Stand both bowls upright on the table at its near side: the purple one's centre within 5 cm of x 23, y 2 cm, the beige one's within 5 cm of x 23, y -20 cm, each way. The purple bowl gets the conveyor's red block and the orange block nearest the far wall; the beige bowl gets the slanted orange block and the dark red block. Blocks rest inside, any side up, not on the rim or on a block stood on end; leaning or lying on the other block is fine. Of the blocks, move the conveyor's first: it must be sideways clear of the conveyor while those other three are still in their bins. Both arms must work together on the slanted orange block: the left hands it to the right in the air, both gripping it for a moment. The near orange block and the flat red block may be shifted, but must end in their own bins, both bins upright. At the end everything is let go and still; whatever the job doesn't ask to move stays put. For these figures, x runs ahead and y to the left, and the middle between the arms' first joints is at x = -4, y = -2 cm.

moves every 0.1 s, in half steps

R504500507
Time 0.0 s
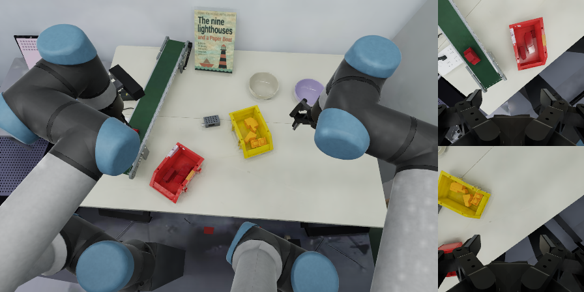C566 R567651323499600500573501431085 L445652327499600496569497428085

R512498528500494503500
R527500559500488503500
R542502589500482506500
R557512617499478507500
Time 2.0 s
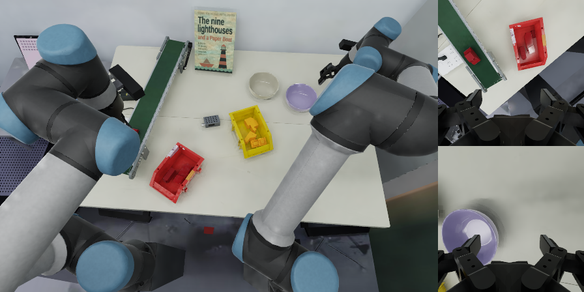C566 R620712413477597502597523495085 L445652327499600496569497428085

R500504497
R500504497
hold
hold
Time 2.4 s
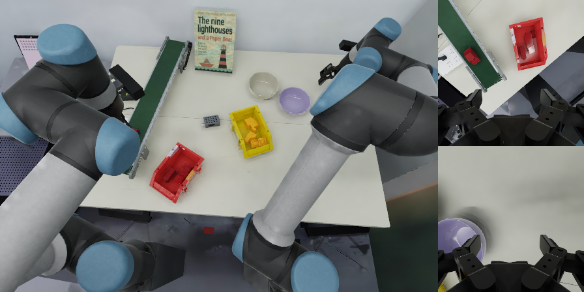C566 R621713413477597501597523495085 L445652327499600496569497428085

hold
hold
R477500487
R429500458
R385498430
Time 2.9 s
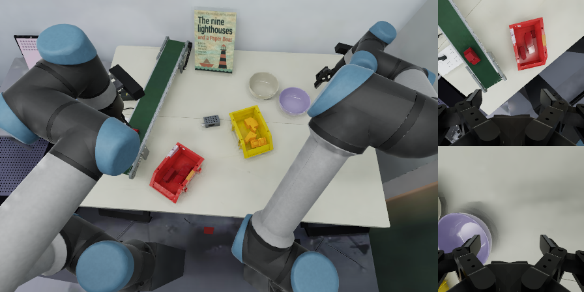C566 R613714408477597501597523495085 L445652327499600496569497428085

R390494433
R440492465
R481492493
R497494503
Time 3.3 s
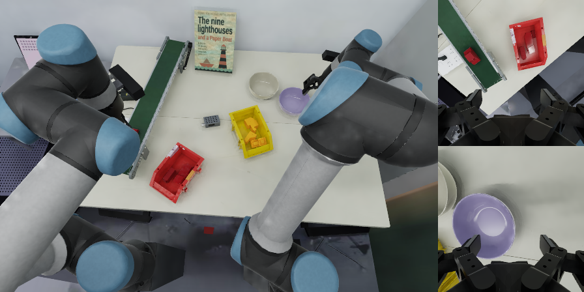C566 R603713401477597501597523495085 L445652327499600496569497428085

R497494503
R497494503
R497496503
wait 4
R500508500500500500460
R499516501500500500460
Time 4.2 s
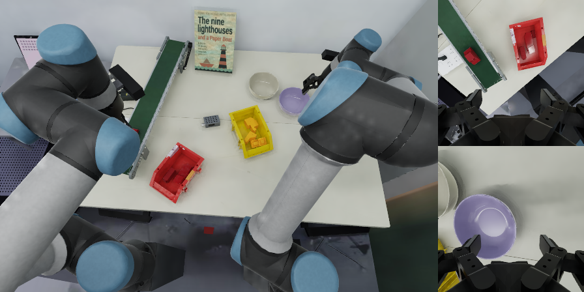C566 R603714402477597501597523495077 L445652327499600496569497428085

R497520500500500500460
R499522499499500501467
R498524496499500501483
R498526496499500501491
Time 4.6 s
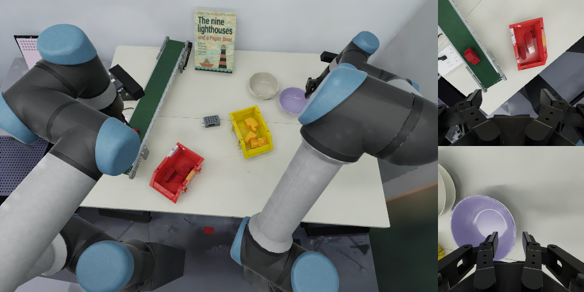C566 R602716402477597502597523495036 L445652327499600496569497428085

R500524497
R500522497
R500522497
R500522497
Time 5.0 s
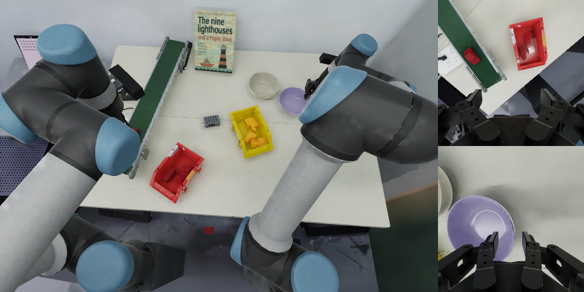C566 R602718402477597502597523495036 L445652327499600496569497428085

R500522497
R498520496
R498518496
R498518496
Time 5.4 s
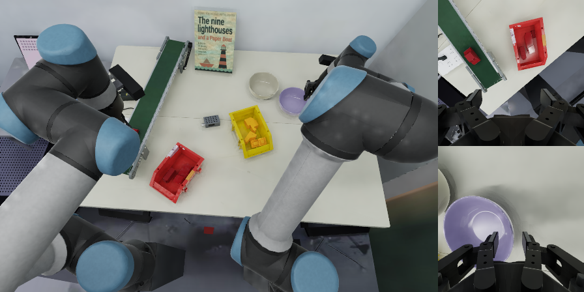C566 R603720402477597502597523495036 L445652327499600496569497428085

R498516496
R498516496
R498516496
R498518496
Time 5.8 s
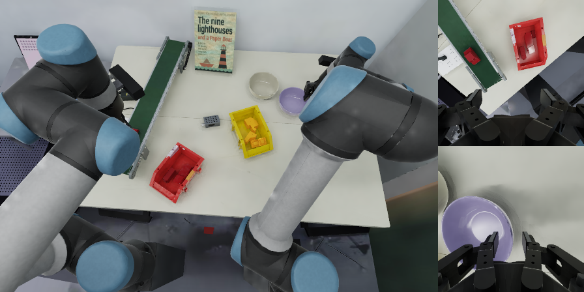C566 R603721402477597502597523495036 L445652327499600496569497428085

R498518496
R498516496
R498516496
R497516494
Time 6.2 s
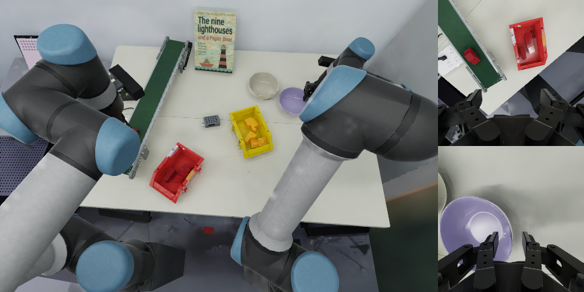C566 R603722402477597502597523495036 L445652327499600496569497428085

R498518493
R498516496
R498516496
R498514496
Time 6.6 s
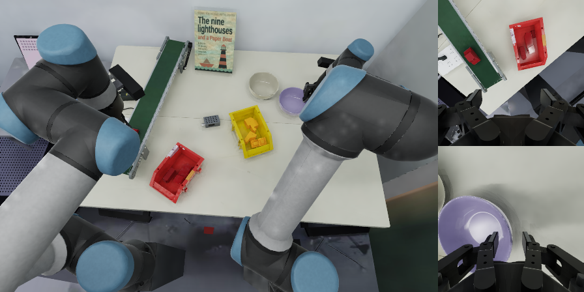C566 R602723402477597502597523495036 L445652327499600496569497428085

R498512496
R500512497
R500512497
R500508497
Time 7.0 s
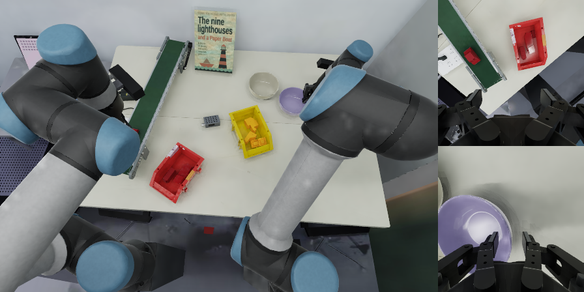C566 R602724402477597501597523495036 L445652327499600496569497428085

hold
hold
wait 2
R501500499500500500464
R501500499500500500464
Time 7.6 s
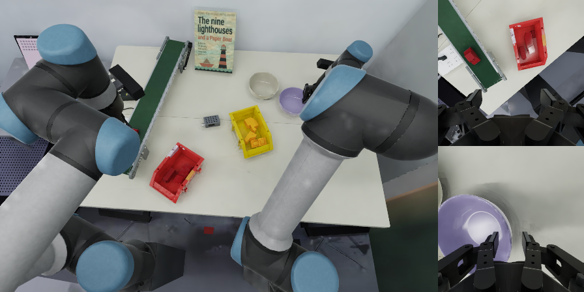C566 R602724402477597501597523495027 L445652327499600496569497428085

R501500499500500500465
R500500500500500500481
R500500500500500500495
R500500500500500500495
R500500500500500500495
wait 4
R500488500
R500476500
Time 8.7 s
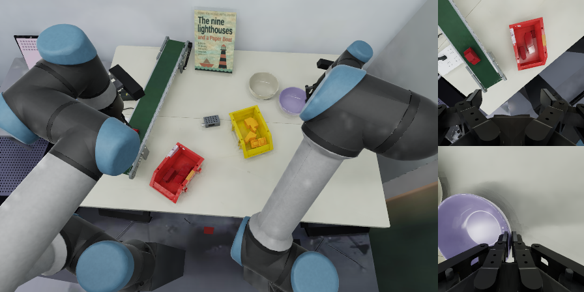C566 R602724401477597501597523495005 L445652327499600496569497428085

R501464501
R503462503
R503460503
R502458504
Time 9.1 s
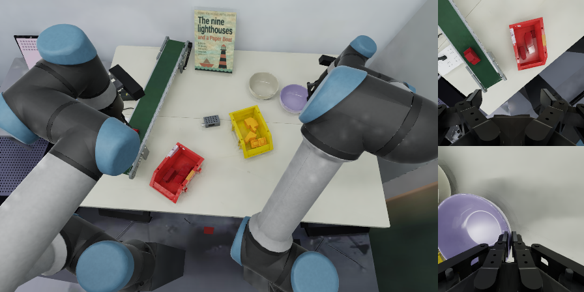C566 R602719401476597501597524495005 L445652327499600496569497428085

R502458504
R502458504
R502458504
R502456504
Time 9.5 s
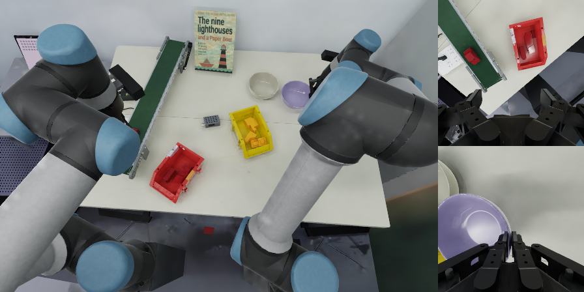C566 R602713401476597501597524495005 L445652327499600496569497428085

R502456504
R502458504
R502458504
R502458504
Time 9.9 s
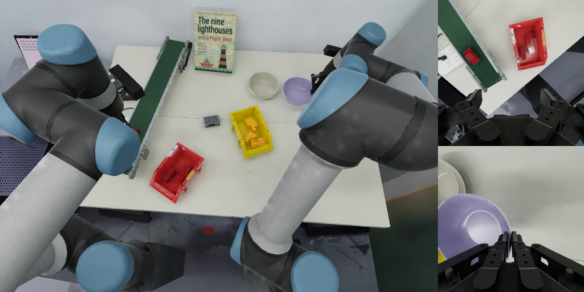C566 R602707401476597501597524495005 L445652327499600496569497428085

R501470501
R500482503
R500490503
R500490503
R500490503
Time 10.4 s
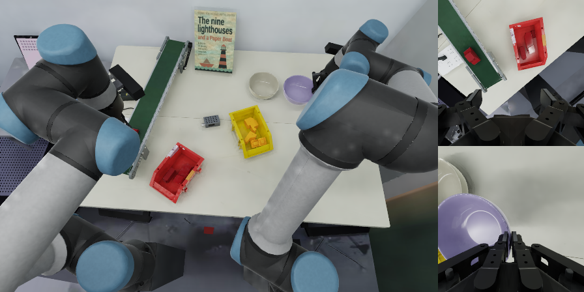C566 R602705401476597501597524495005 L445652327499600496569497428085

R500490503
R501492501
R501496501
hold
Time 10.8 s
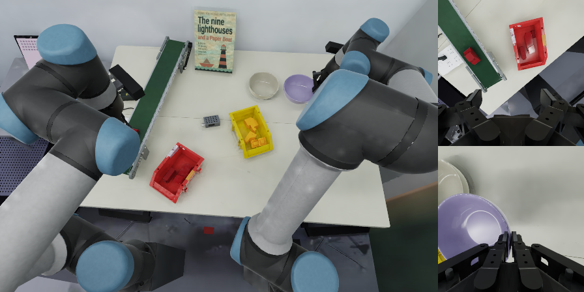C566 R602704402477597501597523495005 L445652327499600496569497428085

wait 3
R490498496
R467494485
R431488468
R395484448
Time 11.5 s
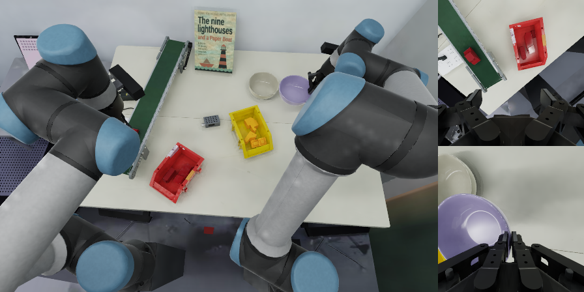C566 R595702398477597501597523495005 L445652327499600496569497428085

R363482426
R343482404
R331486382500500497495
R326492361
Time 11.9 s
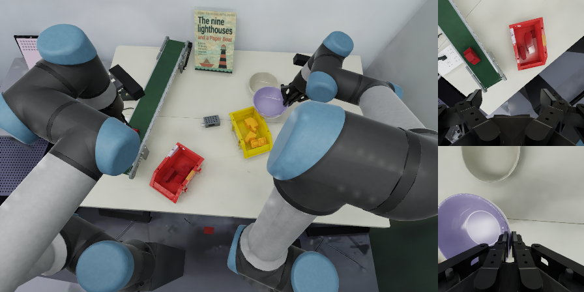C566 R567699380478597501597522495005 L445652327499600496569497428085

R328502341
R338510325
R350520315
R367528312
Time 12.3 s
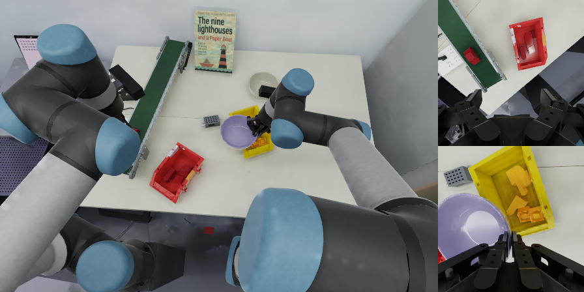C566 R538701348478598501597522495005 L445652327499600496569497428085

R387536317
R407540327
R426542345500500503495
R445538369
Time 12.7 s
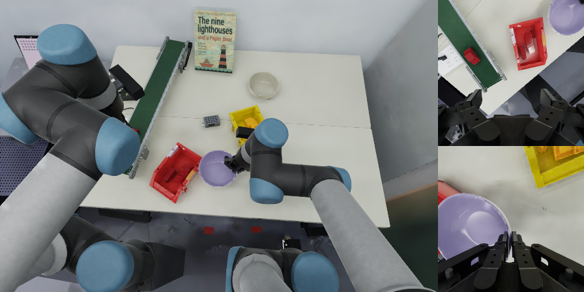C566 R521708318477597502597523495005 L445652327499600496569497428085

R464532401
R478522438
R491512472
R495506490
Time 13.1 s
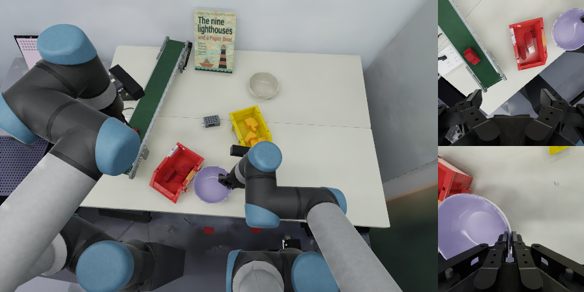C566 R518711308477597502597523495005 L445652327499600496569497428085

R498504496
R498504496
R500504494
R500504494
R500502497
hold
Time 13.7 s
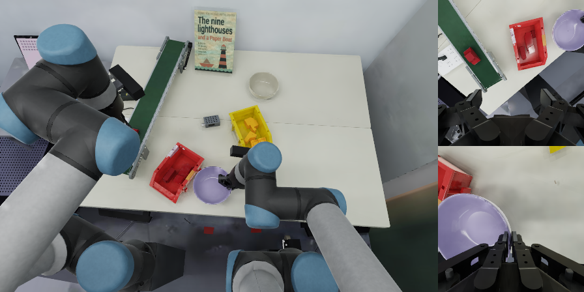C566 R518711307477597502597523495005 L445652327499600496569497428085

hold
L499506507500498500500
L499526527500490500500
L495554555501478501500
L487582578503468500500
L474604588503460500500
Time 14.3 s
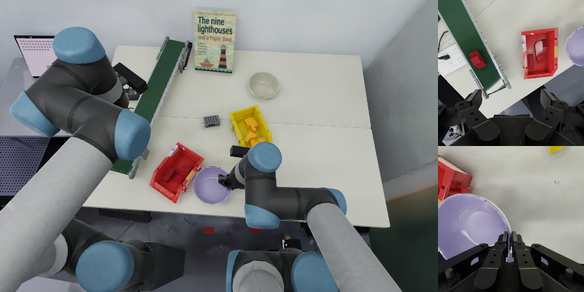C566 R518711307477597501597523495005 L443663338500600497579498439085

L462622590503456500500
L450634585503454500500
L441638574503454500500
L435630557503458500500
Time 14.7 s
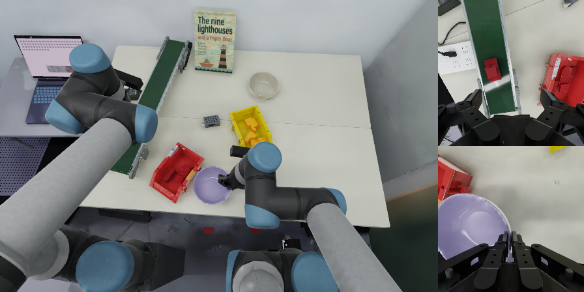C566 R518711307477597501597523495005 L434687353500600499593499463085

L440614540501462501500
L450590524501470501500
L468558514501480501500
L483526506500492500500
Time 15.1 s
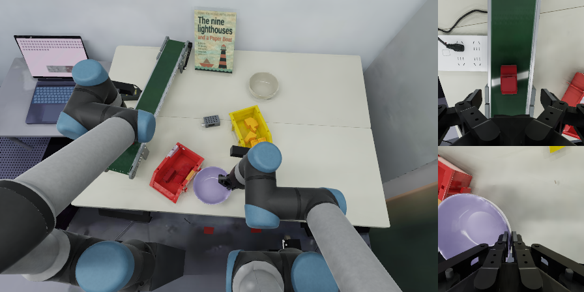C566 R518711307477597501597523495005 L426702357500600500598500480085

L494506503
hold
hold
hold
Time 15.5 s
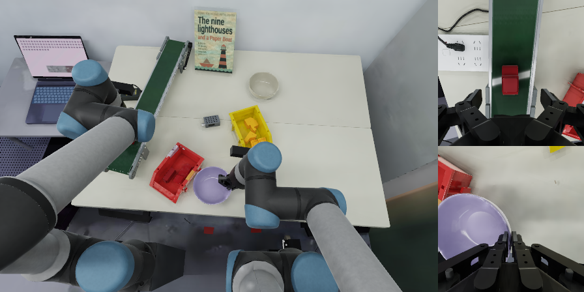C566 R518711307477597501597523495005 L426702357500600499598500480085

R500510500 L499508501500500500465
R500520500 L499516504500502500465
R500524500 L499520504500502500466
R500522500 L499518501500502500481
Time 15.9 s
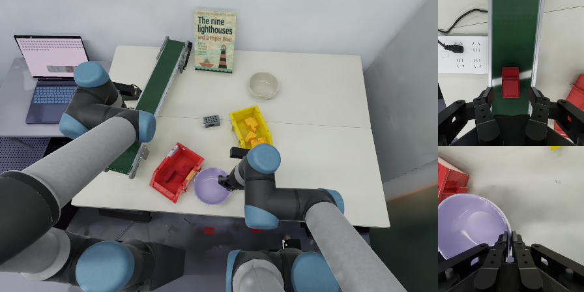C566 R518714307477597501597523495005 L426705358500600499598500479051

R500520500 L500516500
R499520499 L500516500
R499516499 L500516500
R500516497 L499514499
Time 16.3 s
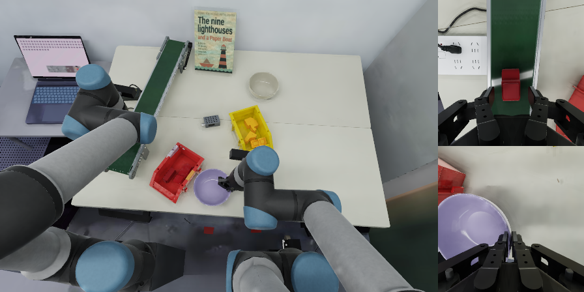C566 R518718307477597501597523495005 L426707358500600500598500479050

R501514499 L499514499
R500514500 L499512499
R500512500 L500512497
R500512500 L500510497
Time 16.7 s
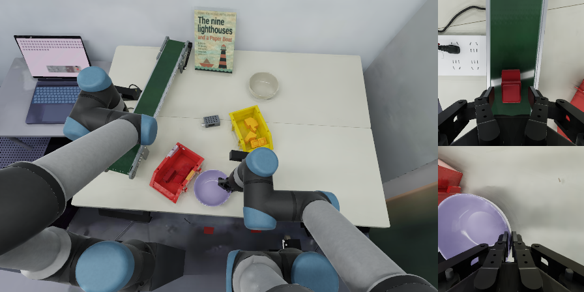C566 R518720307477597501597523495005 L426709358500600500598500479050

R501510499 L501510499
R500508500 L500508500
R500506500 L500508500
R500506500 L501506499
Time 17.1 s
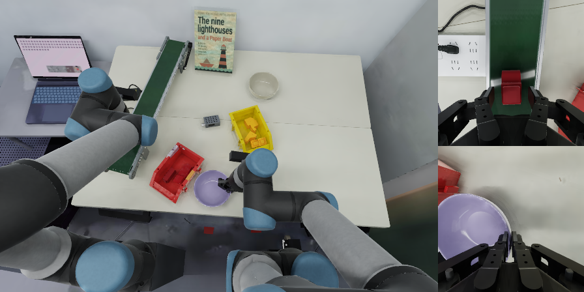C566 R518721307477597501597523495005 L426710358500600500598500479050

R501506499 L501506499
R501506499 L500506497
R500506500 L501506499
R500506500 L501506499
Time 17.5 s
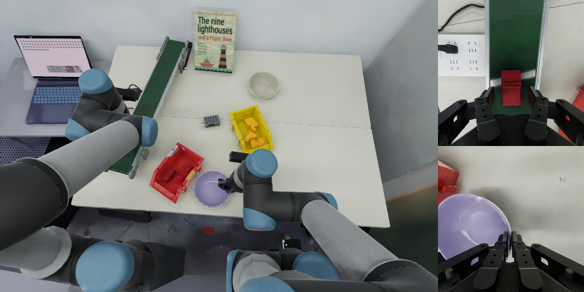C566 R518722307477597501597523495005 L426711358500600500598500479050

R500506500 L500506500
R501506499 L501508499
R500506500 L501508499
R500506500 L501506499
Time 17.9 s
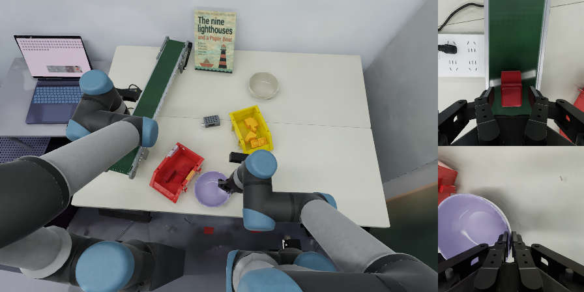C566 R518723307477597501597523495005 L426712358500600500598500479050

R500506500 L500506500
R501506499 L501506499
R501506499 L501506499
hold
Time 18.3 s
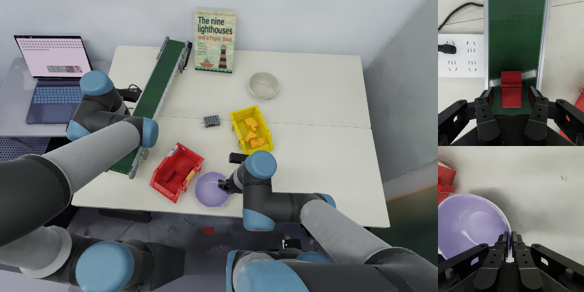C566 R518724307477597501597523495005 L426713358500600500598500479050

hold
hold
hold
R501500501500500500531 L500500500500500500460
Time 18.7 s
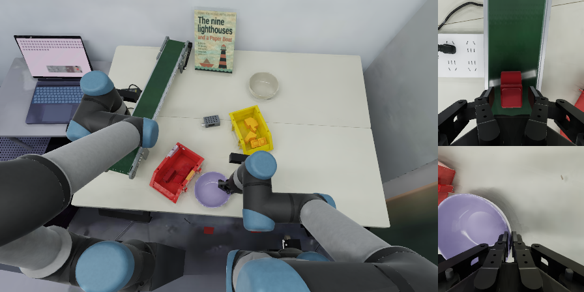C566 R518724307477597501597523495005 L426713358500600499598500479050

R501500501500500500531 L500500500500500500460
R500500500500500500531 L500500500500500500460
R499500501500500500519 L500500500500500500466
R500500500500500500506 L501496499500500500471
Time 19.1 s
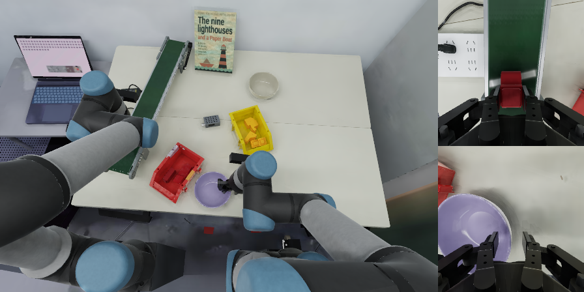C566 R518724307477597501597523495036 L426713358500600499598500479029

L500498500500500500471
L500496500500500500471
hold
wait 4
R499488501 L500490500
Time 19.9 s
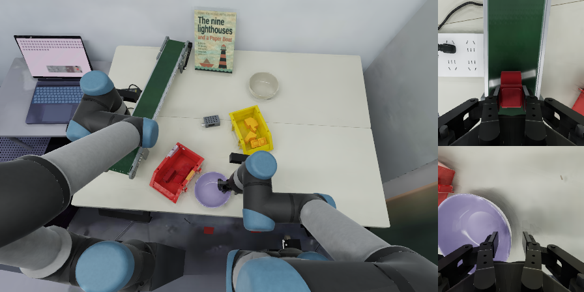C566 R518724307477597501597523495036 L426713357500600499598500479029

R499476501 L500482500
R499466501 L500476500
R500466500 L500476503
R501466501 L500476503
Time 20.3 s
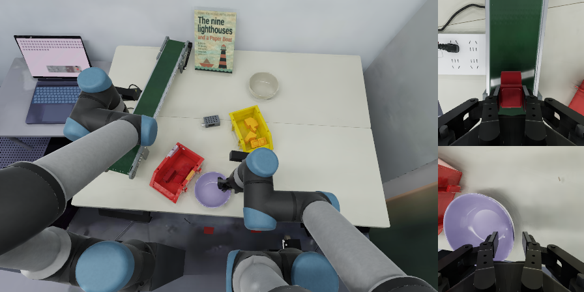C566 R518719307477597501597523495036 L426709357500600499598500479029

R500466503 L501476501
R500470503 L500478500
R500482503 L500486500
R501492501 L500494503
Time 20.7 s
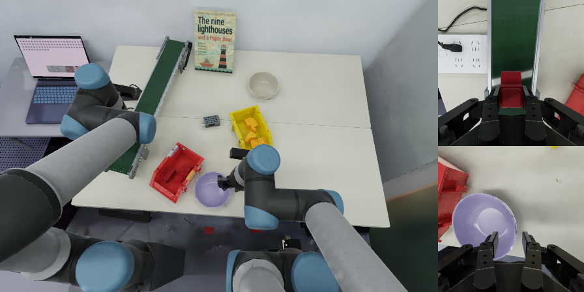C566 R518715307477597501597523495036 L426706357500600499598500479029

hold
hold
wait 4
R502498510
R507490534500502500500
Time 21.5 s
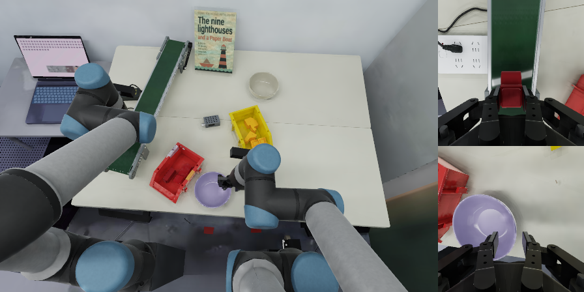C566 R518714308477597501597523495036 L426706358500600499598500479029

R513480570500506500500
R523472607500510500500
R534468639500512500500
R546468664499514499500
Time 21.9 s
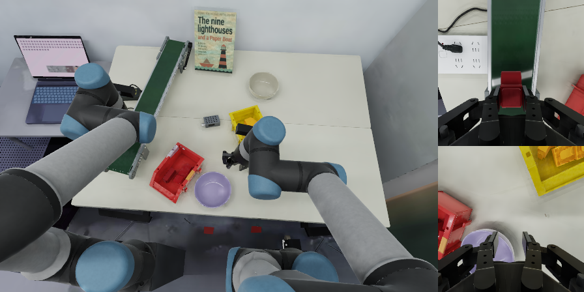C566 R523709329477597503597523489036 L426706358500600499598500479029

R559470685499516499500
R572478697499518501500
R584486703499518501500
R594498701499518501500
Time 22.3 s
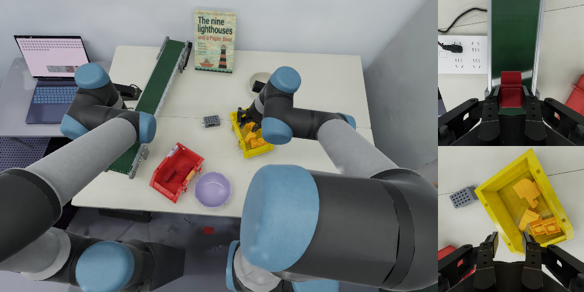C566 R536704365477597505595523479036 L426706358500600499598500479029

R602508695499518499500
R609520682499518499500
R608526665499518499500
R603532644499516501500
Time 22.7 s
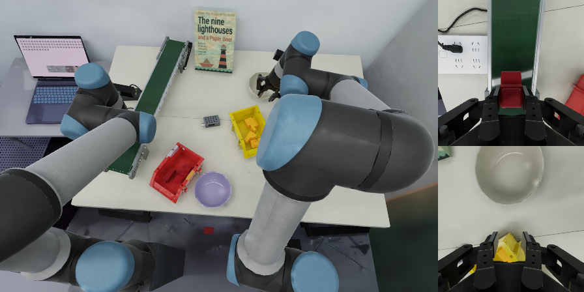C566 R555707398479597508592523469036 L426706358500600499598500479029

R594534622499514501500
R581534595499510501500
R562530569499508499500
R539522540
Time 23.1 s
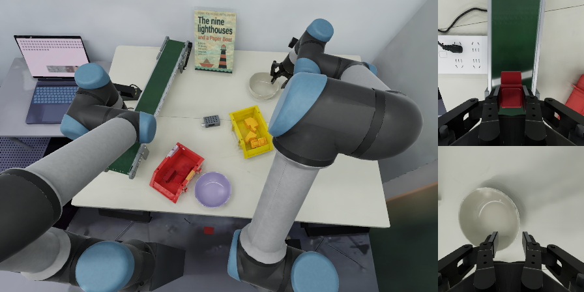C566 R569711416479597509590523463036 L426706358500600499598500479029

R517514516
R504508501
R500506497
R501506499
R500506497
R500506497
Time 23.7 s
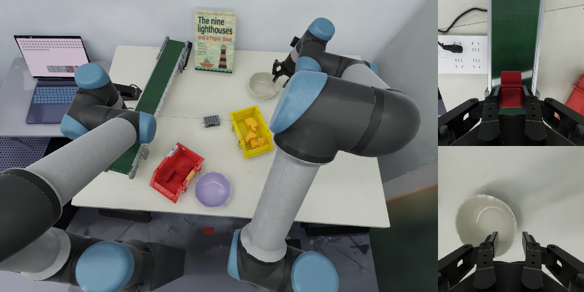C566 R570712417479597509590523463036 L426706358500600499598500479029

R499504499
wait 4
L510500498500504500490
L538500495500514500490
L579500486500528500490
